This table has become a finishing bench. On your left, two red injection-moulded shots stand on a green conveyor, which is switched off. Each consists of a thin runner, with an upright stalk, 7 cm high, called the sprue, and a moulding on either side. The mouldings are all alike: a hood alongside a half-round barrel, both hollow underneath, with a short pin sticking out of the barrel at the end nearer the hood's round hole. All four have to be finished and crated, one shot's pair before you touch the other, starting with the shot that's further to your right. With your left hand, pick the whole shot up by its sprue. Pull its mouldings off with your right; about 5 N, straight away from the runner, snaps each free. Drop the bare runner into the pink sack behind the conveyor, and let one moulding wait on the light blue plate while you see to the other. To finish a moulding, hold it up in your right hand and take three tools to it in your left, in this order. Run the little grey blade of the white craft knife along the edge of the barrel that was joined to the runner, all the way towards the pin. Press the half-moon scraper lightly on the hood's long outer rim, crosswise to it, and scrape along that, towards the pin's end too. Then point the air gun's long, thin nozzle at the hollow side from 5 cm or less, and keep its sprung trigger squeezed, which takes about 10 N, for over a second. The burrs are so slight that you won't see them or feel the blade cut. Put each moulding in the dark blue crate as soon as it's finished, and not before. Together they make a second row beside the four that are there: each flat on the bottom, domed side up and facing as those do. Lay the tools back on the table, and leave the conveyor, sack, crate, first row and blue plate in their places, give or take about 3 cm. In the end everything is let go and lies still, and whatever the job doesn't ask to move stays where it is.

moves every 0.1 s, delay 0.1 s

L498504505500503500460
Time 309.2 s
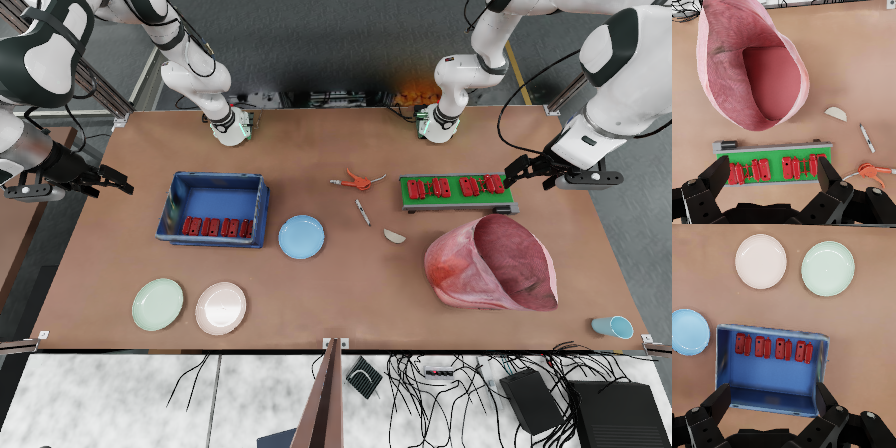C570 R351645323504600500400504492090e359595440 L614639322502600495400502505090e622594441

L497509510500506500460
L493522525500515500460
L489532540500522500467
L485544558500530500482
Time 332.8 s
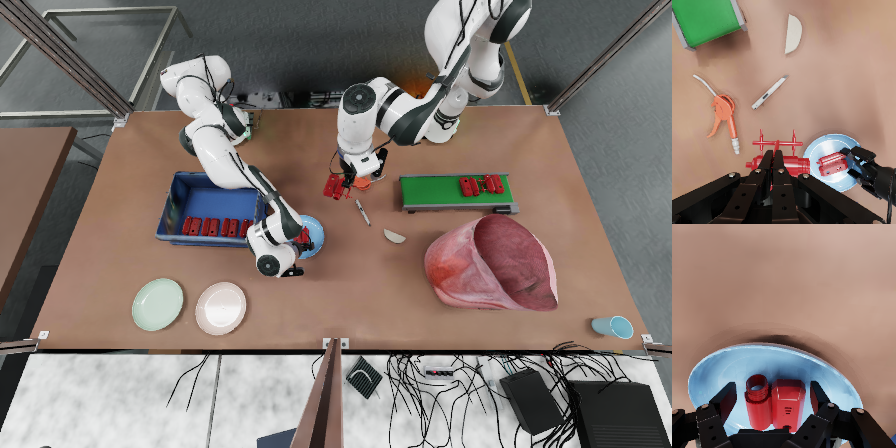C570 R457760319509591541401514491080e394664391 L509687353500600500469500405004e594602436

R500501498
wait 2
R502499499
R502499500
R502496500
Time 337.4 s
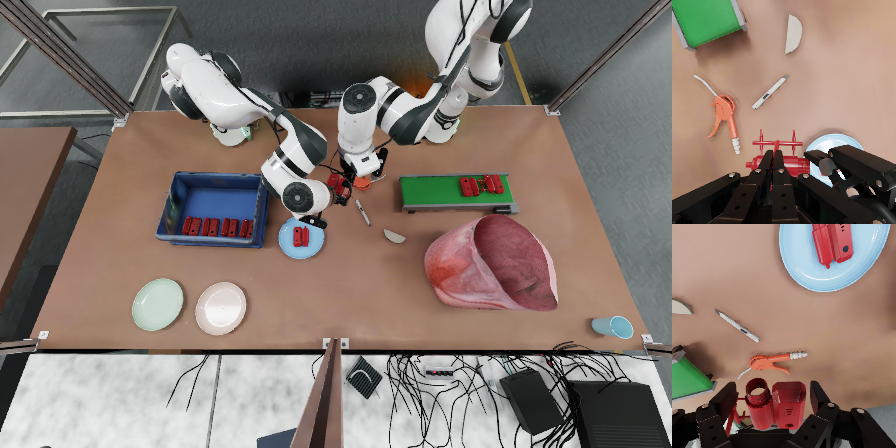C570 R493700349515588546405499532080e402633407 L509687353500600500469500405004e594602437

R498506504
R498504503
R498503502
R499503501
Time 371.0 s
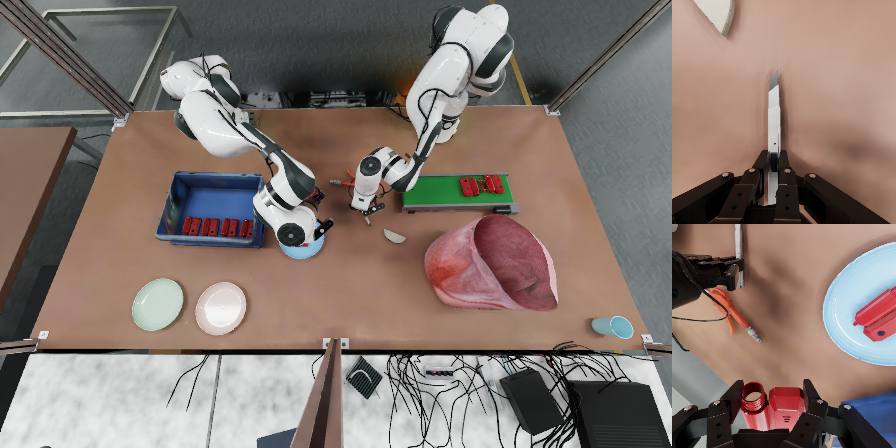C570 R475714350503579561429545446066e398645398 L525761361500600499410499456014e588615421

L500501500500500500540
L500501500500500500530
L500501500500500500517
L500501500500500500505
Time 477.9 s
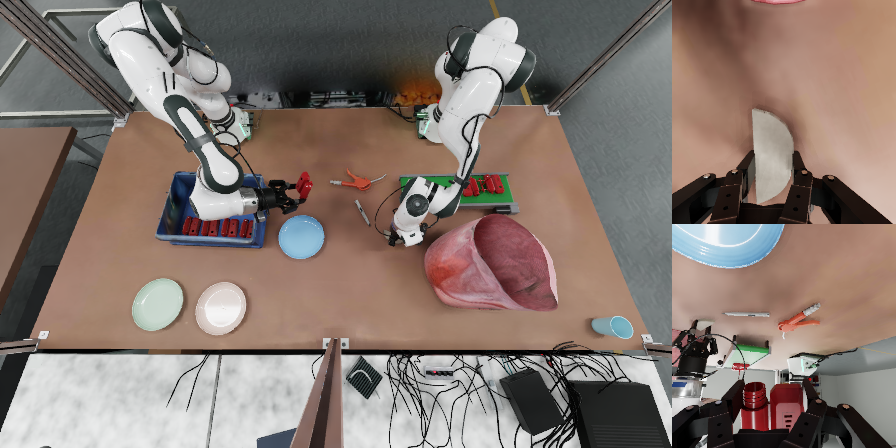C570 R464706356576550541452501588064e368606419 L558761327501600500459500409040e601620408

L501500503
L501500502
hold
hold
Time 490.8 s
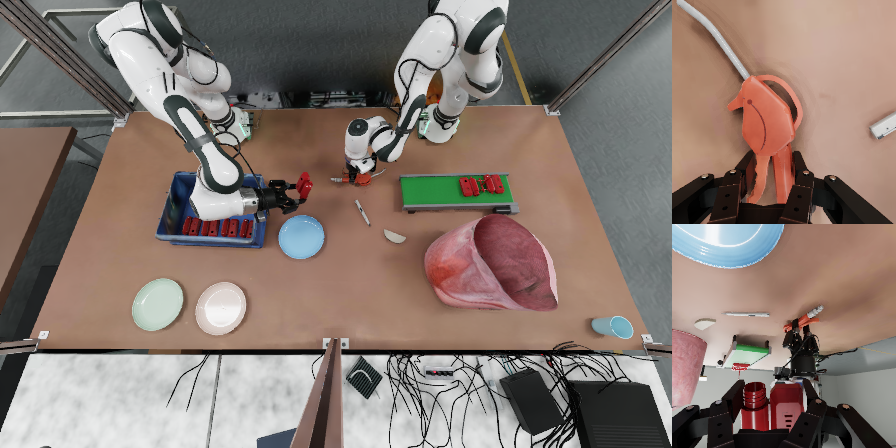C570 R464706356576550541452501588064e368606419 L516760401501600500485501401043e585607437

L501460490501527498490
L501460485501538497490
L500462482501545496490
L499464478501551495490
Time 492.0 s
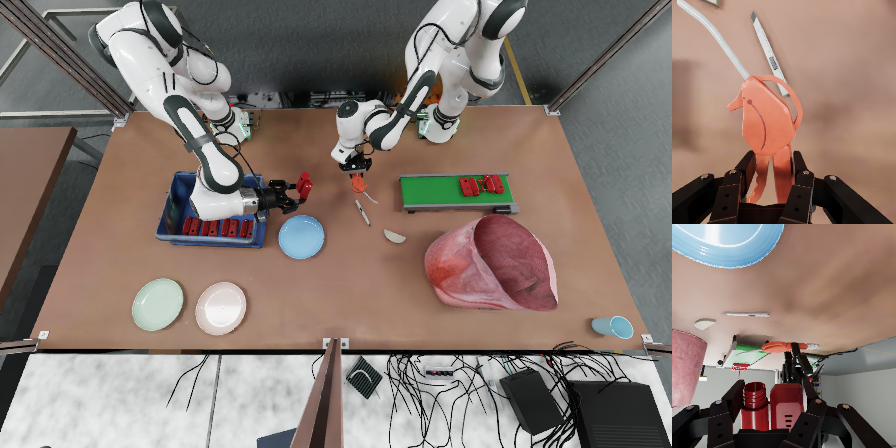C570 R464706356576550541452501588064e368606419 L518738390512599488401513511043e595600442

L504470466491556497490
L503471466490557500490
L503472467490557501490
L503473468490557502490
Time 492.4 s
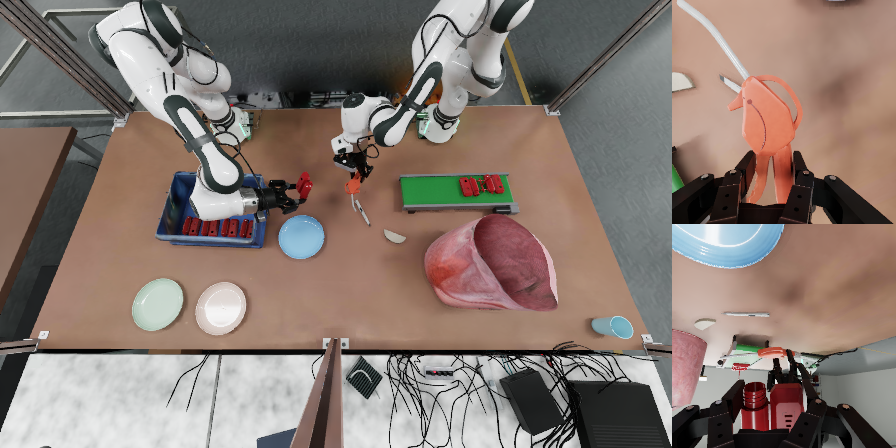C570 R464706356576550541452501588064e368606419 L519732383504598478425517563043e599597444

L504473468489556502490
L502472468489556504490
L501474471490551504490
L500477476491540504490
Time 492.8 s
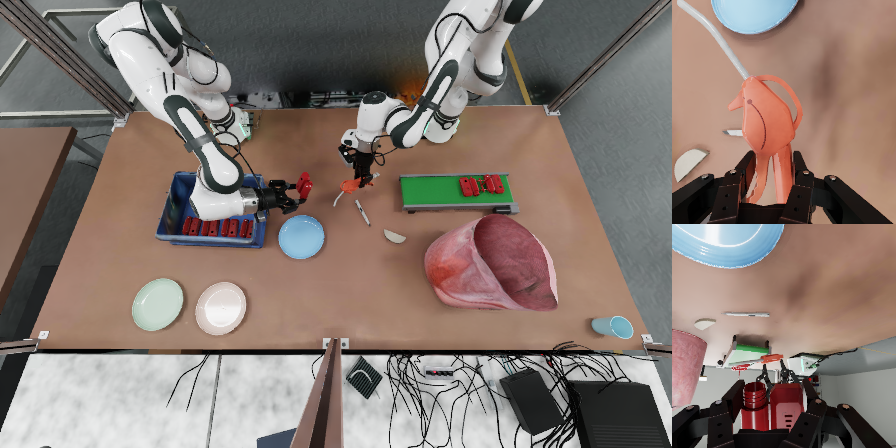C570 R464706356576550541452501588064e368606419 L520728376487596474471521593043e604595447

L498478479493535504490
L496480482494528504490
L493479483494528504490
L493479482494526504490
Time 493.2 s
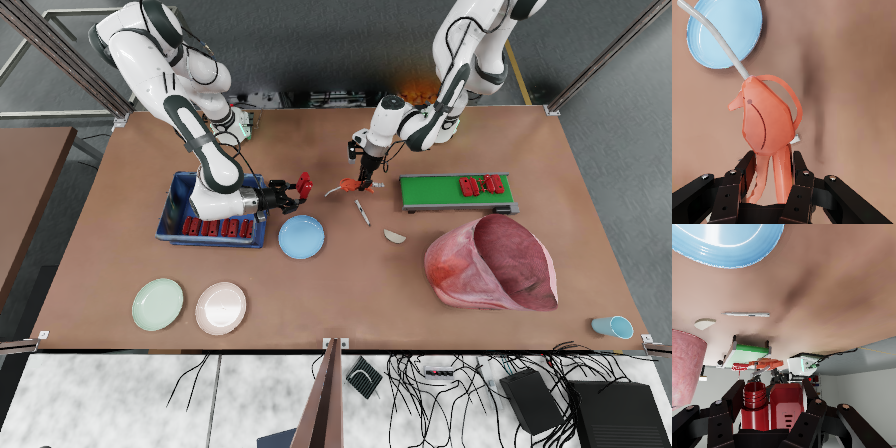C570 R464706356576550541452501588064e368606419 L520725372476595478503523597043e606594448

L489477480494526505490
L485476477494526505490
L481475477494519504490
L476474476495512503490
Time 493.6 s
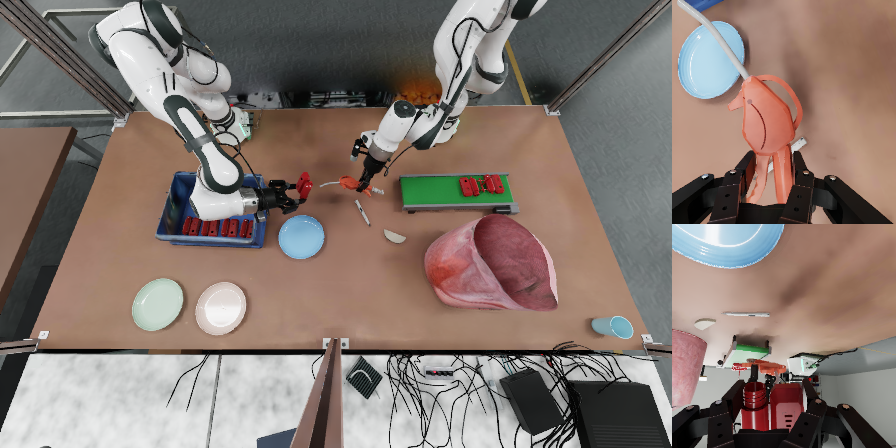C570 R464706356576550541452501588064e368606419 L519723370468593483525526593043e607594448

L477478479497505502490
L479482482499503502490
L484488484
L487491486
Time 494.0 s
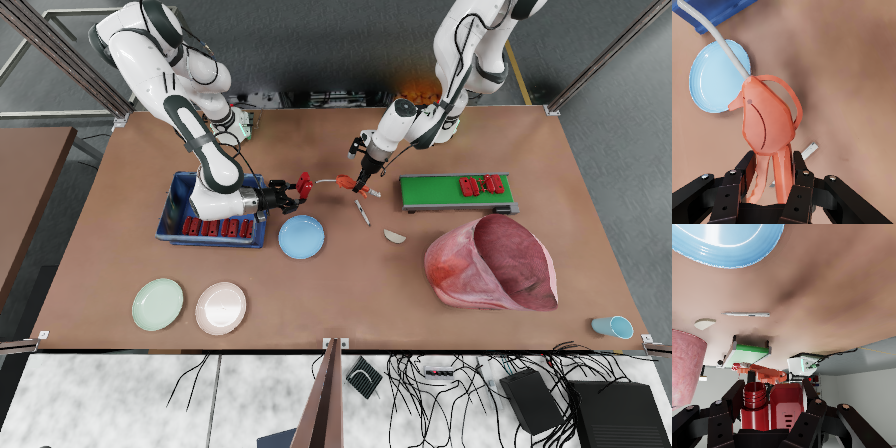C570 R464706356576550541452501588064e368606419 L515718368466592482531529591043e607594448

L489493486
L489494487
L489494486
L489494486
L491495487
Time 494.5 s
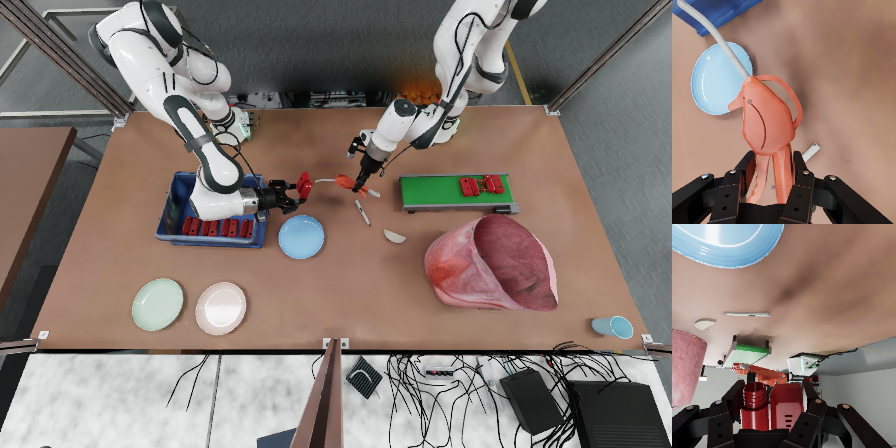C570 R464706356576550541452501588064e368606419 L514718367465592482531529591043e606595447

L494498490
L497500495
L499501498
hold
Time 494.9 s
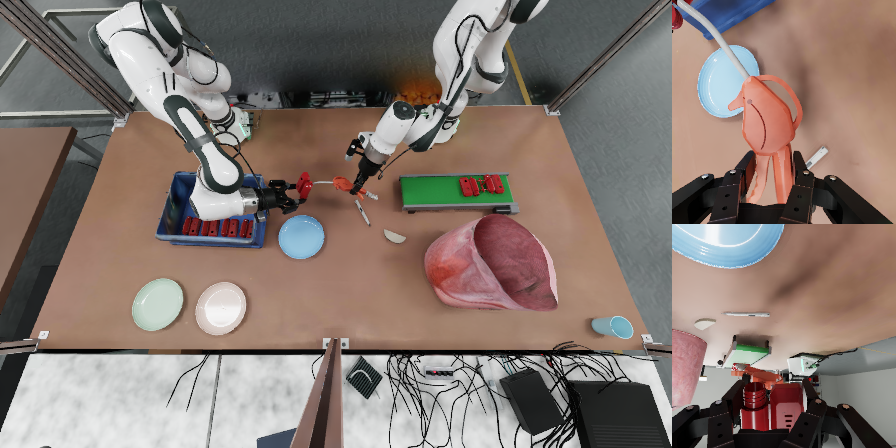C570 R464706356576550541452501588064e368606419 L512717364464592482531529591043e606595445

hold
L501499501
L501499501
L501499501
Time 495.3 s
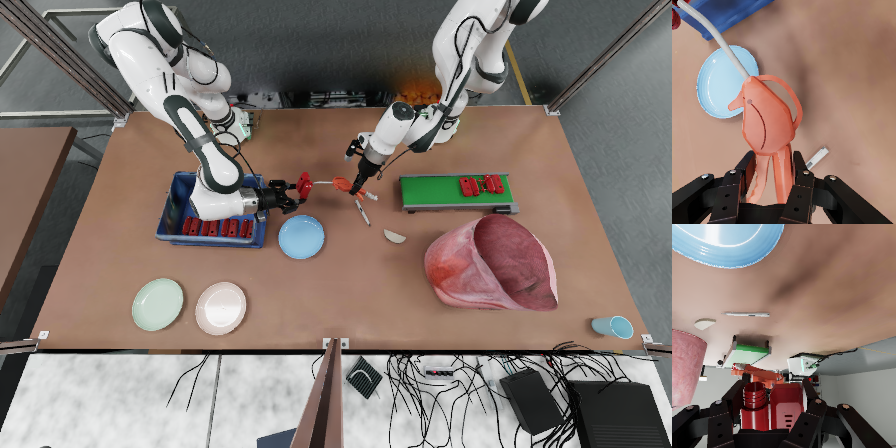C570 R464706356576550541452501588064e368606419 L512717364465592483532529590043e606595445

L501499501
L501499501
L501499501
L503500502
L504501503
R500499500500501501490 L507504507500497500490
R499498499501502501490 L510507511500495500490
R490496500504510506490 L513511515501484499490
R480493501507517510490 L513511517500477498490
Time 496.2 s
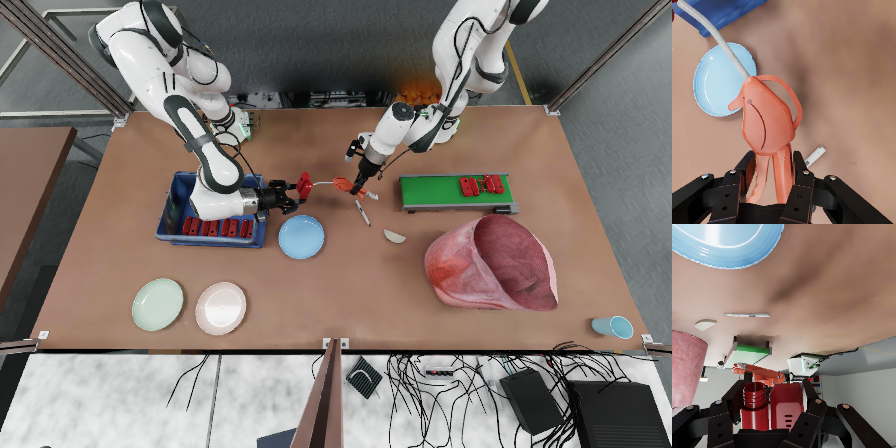C570 R464707355576550541453500588064e368605419 L513719365466592483530528591043e606595445

R481492503505515508490 L511507515500478499490
R465489510509525514490 L508504515501475499490
R469490512506520511490 L507502513501474500490
R456490516510529517490 L508502514501468499490
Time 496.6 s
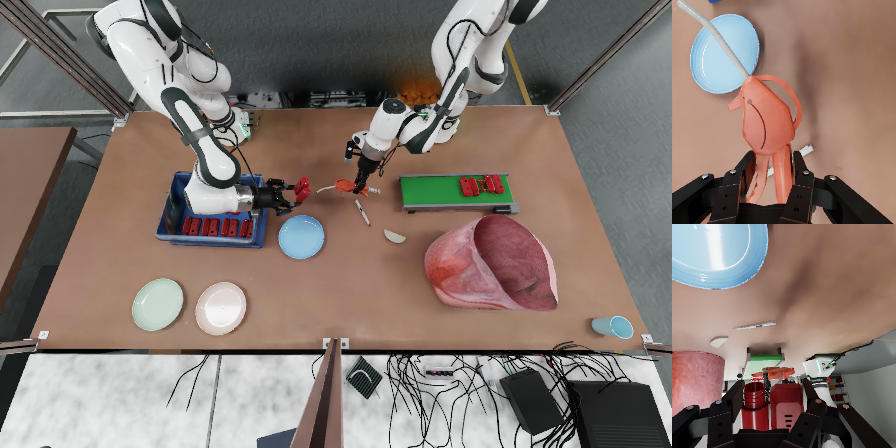C570 R459706353577556530473486595064e368601426 L515723369474594476505526596043e605595445

R464490516507522512490 L508502514502471499490
R453494519510531517490 L508503516503464498490
R463495517507523513490 L505500511502470499490
R453498521511531517490 L504501513503461498490
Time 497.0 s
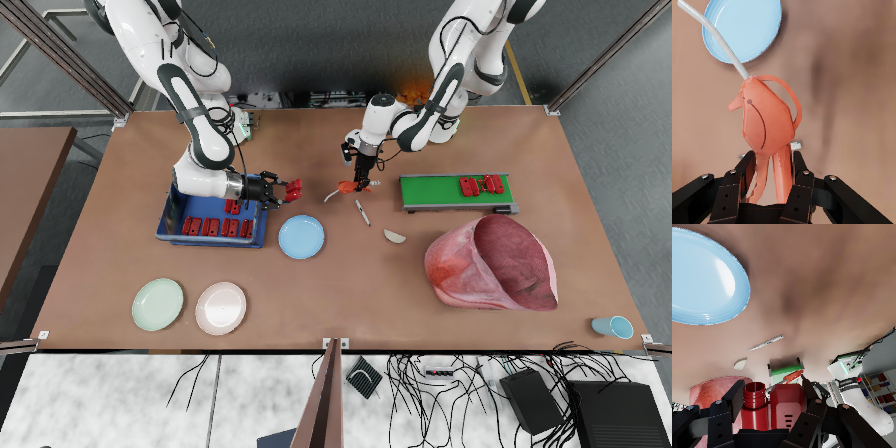C570 R451706355575564519497475597064e369596438 L517726373484595473477523595043e604595446

R445501524514539521490 L503505515505452499490
R435504527517547526490 L502509518506444499490
R430507533518550529490 L498513519507441501490
R430509536518548530490 L495518519508439502490
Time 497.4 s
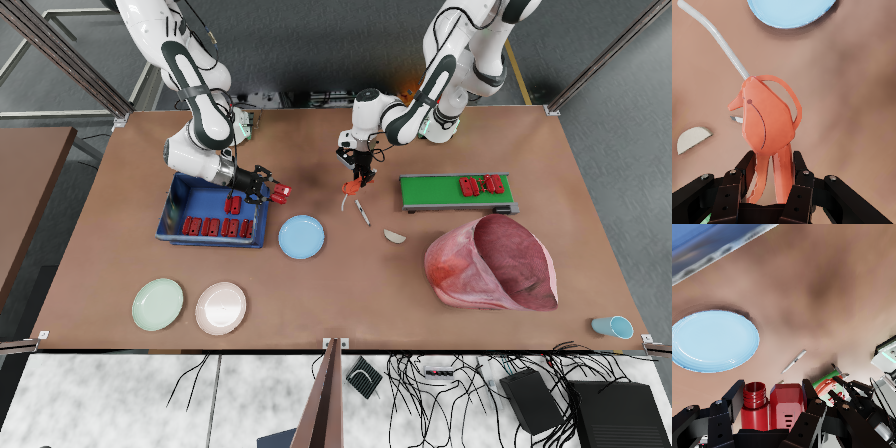C570 R436708359562579502547462579064e370592456 L520726378502596473429520567043e602596446

R445506530512535523490 L493517514507457502490
R442509527512536523490 L492519515507457503490
R437514526515540525490 L493520517508451504490
R430520527517544528490 L493521521508443506490
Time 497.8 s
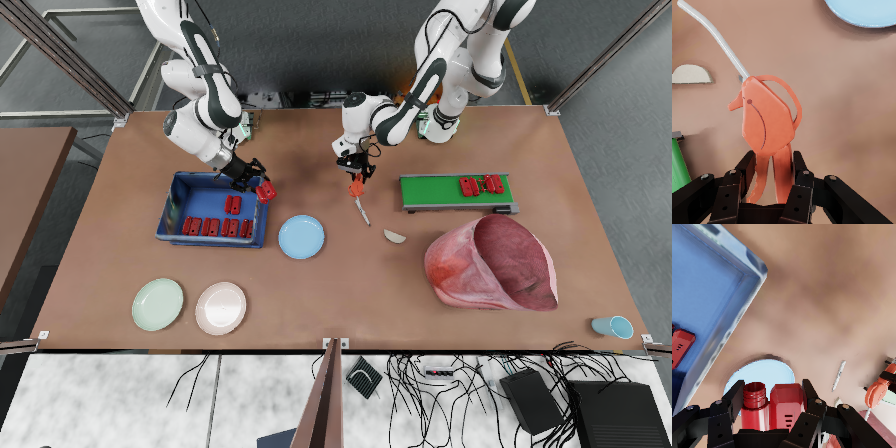C570 R422711366540591496582466546064e375592470 L520731382510598481404514524043e598598444

R428523529517545529490 L492521523508440506490
R431526530515537525490 L492522524507438507490
R429531530513531522490e621562541 L492522524506438508490
R437532526509524517490e606559532 L492522523504438508490
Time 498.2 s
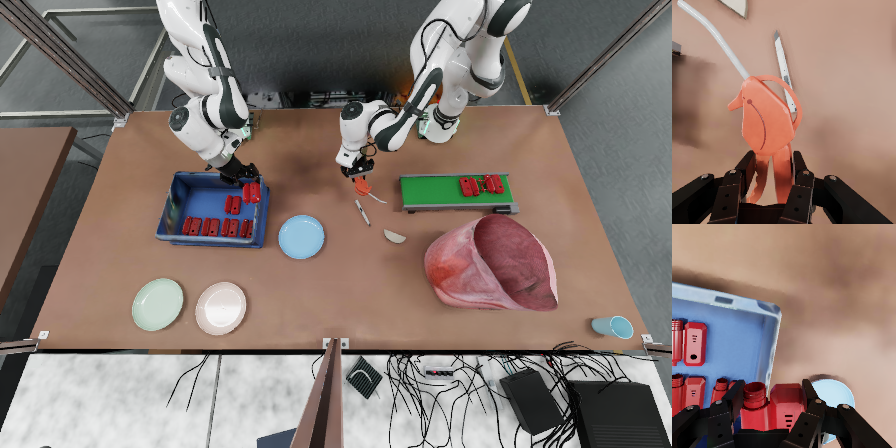C570 R409718372521598501597479510064e389597477 L520736387511599494408508462043e595600441

R445530522505516514490 L492523522502438509490
R461518515501508510490 L493524522501443509490
R478506511499503505490e539534521 L495525523500448509490
R490499507e534532519 L496525522500461507490
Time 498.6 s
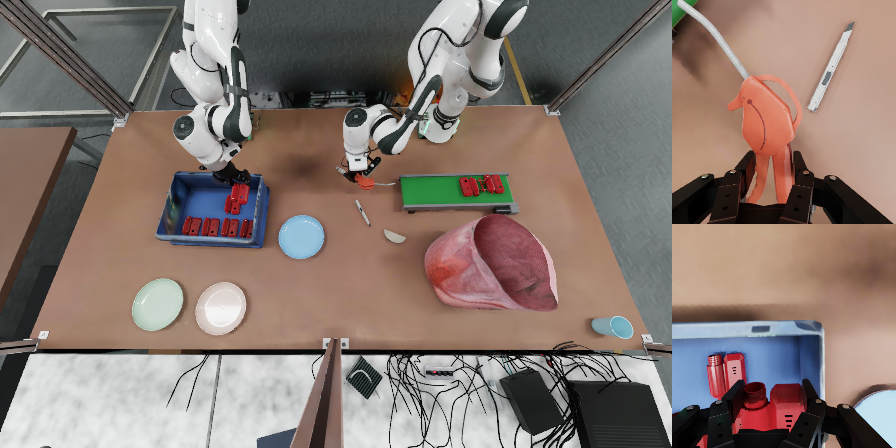C570 R397727377510599504599490495064e407607480 L518742392505600499446501416043e594601441

R491496504 L497526520501471505490
R489496502 L497527517501483504490
R491496502e532533515 L496528514501490503490
R492496502e531534514 L497529511501495502490
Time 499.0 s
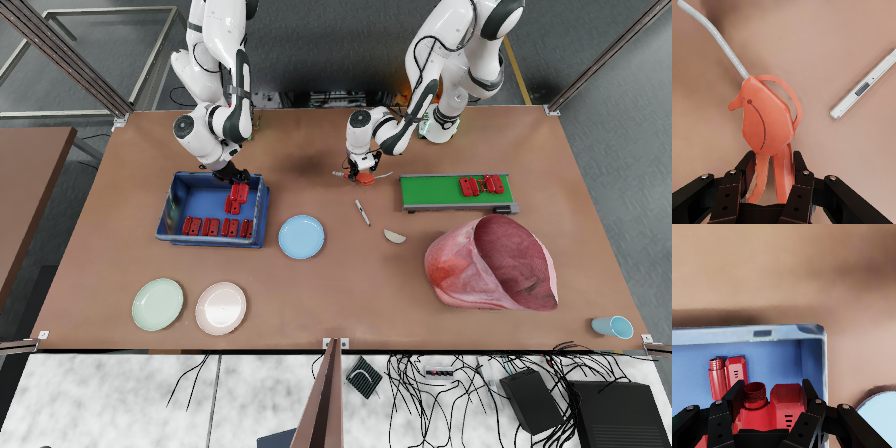C570 R397727377511599504599490495064e412611482 L518747396502600499465500406043e592602441

R492497500498499502490 L497531509501497502490
R492498499498500503490 L498529507
R496499499e520524508 L498528505
Re516520505 L499523504
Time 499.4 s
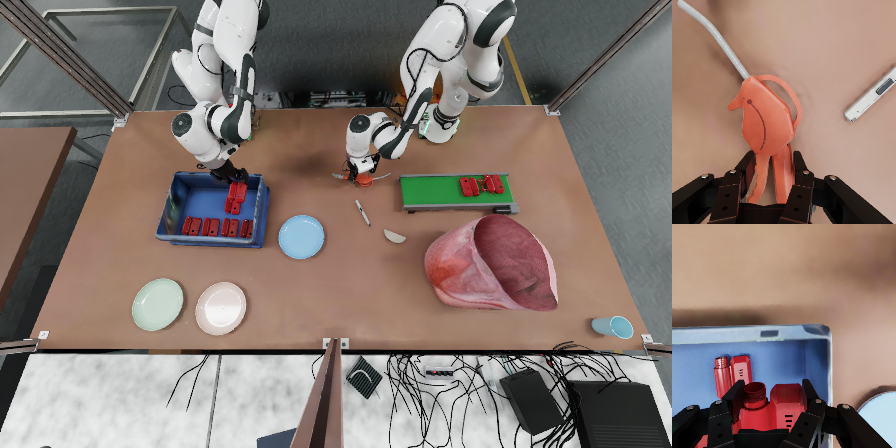C570 R395726378509600503600491496064e419619485 L517756398501600500467500406043e588605438

L499519503
L498513502
Re509512500 L498509501
R504499500e506508500 L497506501
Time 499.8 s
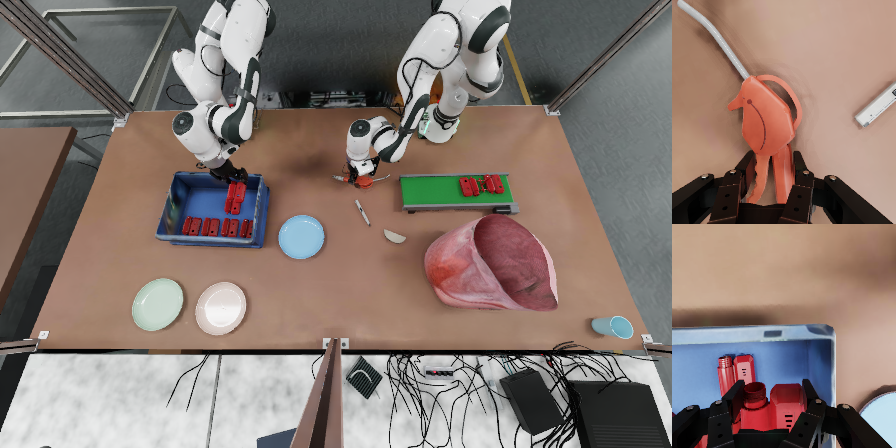C570 R394726378508600502600492495064e423624486 L518759399501600501467501406043e586606436

R503499499 L497505501
R501499498 L497505501
R502499498 L498505501
R503499499 L498505501
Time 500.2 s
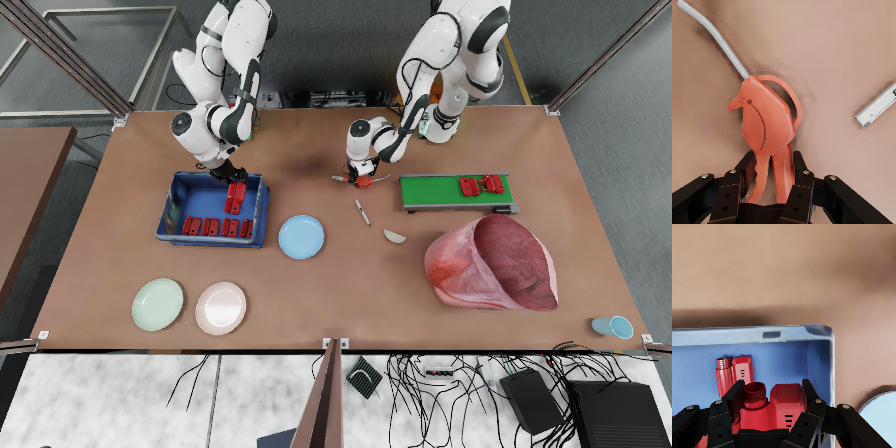C570 R394726378509600503599491495064e424625486 L517760399501600500467500405043e585607436

R502499499 L499504501
L500502501
hold
hold
